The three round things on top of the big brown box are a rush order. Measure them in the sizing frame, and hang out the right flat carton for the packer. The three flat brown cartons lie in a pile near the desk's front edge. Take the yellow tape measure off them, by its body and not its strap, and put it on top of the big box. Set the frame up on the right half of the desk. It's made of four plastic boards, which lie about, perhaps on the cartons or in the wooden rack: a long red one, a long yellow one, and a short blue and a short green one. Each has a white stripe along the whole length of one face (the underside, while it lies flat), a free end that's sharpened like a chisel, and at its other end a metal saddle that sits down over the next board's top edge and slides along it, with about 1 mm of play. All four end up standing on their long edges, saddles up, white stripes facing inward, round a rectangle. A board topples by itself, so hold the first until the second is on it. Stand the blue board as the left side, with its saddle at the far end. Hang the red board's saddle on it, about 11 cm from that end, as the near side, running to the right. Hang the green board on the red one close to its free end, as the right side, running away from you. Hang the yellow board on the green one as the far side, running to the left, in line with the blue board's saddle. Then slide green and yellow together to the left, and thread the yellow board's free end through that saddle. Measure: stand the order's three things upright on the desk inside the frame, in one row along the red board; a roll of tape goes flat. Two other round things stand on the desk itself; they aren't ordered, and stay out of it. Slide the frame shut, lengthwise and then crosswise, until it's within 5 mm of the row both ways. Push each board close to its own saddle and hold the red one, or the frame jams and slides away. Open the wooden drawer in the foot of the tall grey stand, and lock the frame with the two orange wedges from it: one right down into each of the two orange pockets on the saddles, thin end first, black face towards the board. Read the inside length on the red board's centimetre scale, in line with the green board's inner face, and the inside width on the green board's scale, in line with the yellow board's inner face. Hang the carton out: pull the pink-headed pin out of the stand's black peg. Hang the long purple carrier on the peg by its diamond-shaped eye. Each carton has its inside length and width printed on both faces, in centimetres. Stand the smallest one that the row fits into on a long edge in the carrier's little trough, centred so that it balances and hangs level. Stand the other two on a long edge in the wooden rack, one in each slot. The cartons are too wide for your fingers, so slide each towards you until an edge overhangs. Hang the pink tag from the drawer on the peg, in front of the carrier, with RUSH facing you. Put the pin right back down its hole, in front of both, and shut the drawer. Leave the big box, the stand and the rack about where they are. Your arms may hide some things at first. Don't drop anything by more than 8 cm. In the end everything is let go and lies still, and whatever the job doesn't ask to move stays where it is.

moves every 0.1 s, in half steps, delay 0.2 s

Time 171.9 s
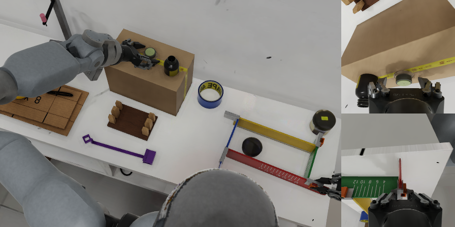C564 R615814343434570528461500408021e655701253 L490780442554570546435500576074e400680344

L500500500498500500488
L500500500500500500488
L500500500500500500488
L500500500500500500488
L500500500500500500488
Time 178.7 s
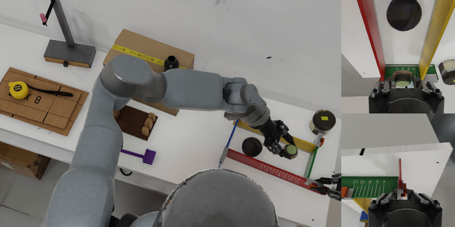C564 R615814343434570528461500408021e655701253 L600807366565570472539500592046e474705370

L502548500
L502538500
L502530502e504530489
L502524502e500530490
L504520499
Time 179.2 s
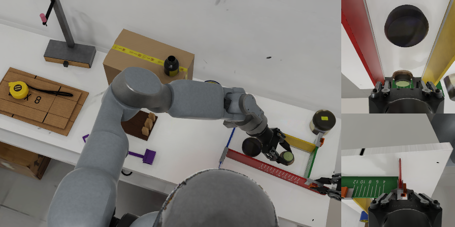C564 R615814343434570528461500408021e655701253 L601819366565570472539500592046e478713367

L504512499
L504510497
L504512499
L504512497
L502512498
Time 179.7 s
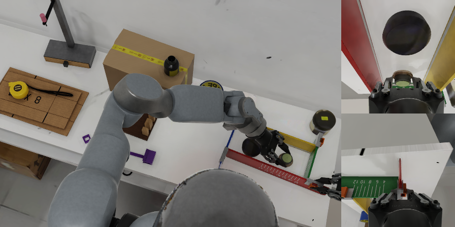C564 R615814343434570528461500408021e655701253 L601823366565570472539500592046e479717366

L502512498
L500508498e497514494
Le495512497
hold
hold
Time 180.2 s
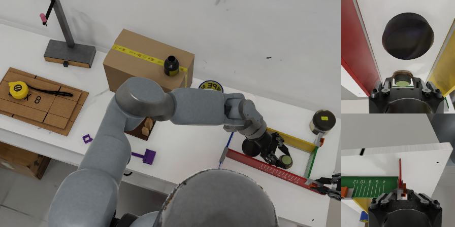C564 R615814343434570528461500408021e655701253 L602826365565571472539500592046e480720364

hold
hold
L500500500500500500514
L500500500500500500512
L500500500500500500509
hold
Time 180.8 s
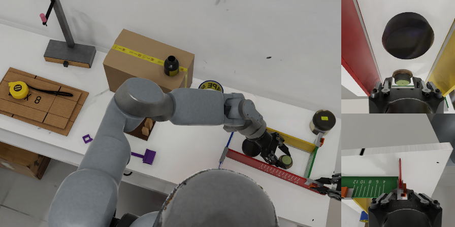C564 R615814343434570528461500408021e655701253 L602825366565570472539500592052e479720364

hold
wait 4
L498478502
L494456503
L497438505
L498438500
